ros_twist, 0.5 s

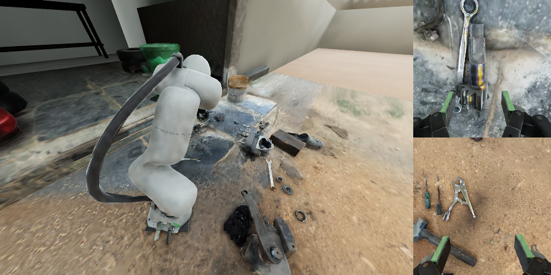R 302 -493 403, 46 0 -89, 2 -100 0, 90. L 106 917 142, 0 0 -100, 78 -63 0, 70. Camera 151 81 714, 0 73 -69, 100 0 0

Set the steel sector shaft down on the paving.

right_twist: {linear: {x: 0.000, y: 0.000, z: 0.000}, angular: {x: 0.00, y: 0.00, z: 0.00}}
right_gripper: {position: 0.091}
left_twist: {linear: {x: -0.001, y: 0.008, z: -0.062}, angular: {x: 0.26, y: 0.31, z: 0.00}}
left_gripper: {position: 0.058}
